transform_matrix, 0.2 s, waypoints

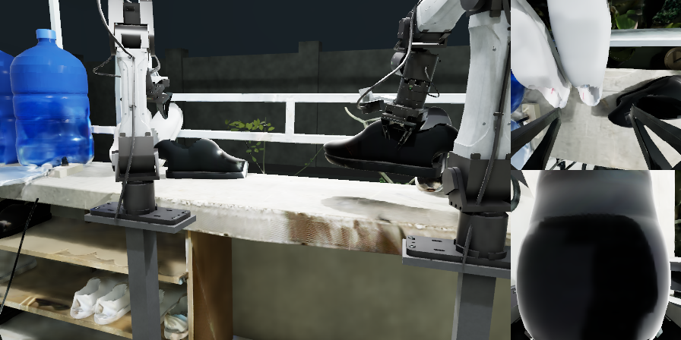R 269 -175 139, 9 20 -98, 97 -24 4, 73. L 416 558 194, 48 11 -87, 6 -99 -9, 98. Camera -623 -182 241, 92 35 -18, 35 -94 0
right matrix: 0.229 0.969 0.095 0.269 0.949 -0.244 0.197 -0.175 0.214 0.045 -0.976 0.139; gripper: 0.073
left matrix: 0.875 0.059 0.480 0.416 0.006 -0.994 0.110 0.558 0.483 -0.094 -0.870 0.194; gripper: 0.098

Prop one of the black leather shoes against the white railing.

right matrix: 0.489 0.841 0.232 0.284 0.813 -0.536 0.227 -0.160 0.315 0.078 -0.946 0.134; gripper: 0.033
left matrix: 0.862 -0.247 0.443 0.417 -0.275 -0.961 0.000 0.524 0.426 -0.122 -0.896 0.197
